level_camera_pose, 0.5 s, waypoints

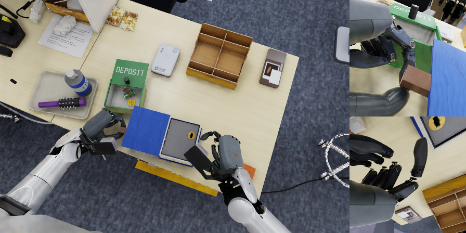R 82 735 121, -61 78 15, 18 -5 98, 60, tips 22 88 51, 7 167 134, -22 86 78, -43 102 81, -63 119 75. L -172 813 198, 76 65 -7, -36 32 -87, 0, tips 21 -62 66, 12 -118 126, -18 -102 59, -38 -117 64, -56 -130 67. Camera 851, 0 96 30, 100 0 0
R520684280439578515518495598060t500500500i500500500m500500500r500500500l500500500 L457703300576565493464532413000t500500500i500500500m500500500r500500500l500500500

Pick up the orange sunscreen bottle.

R547698270489599504540500592084t500499500i500510499 L458704299576565493464532413000
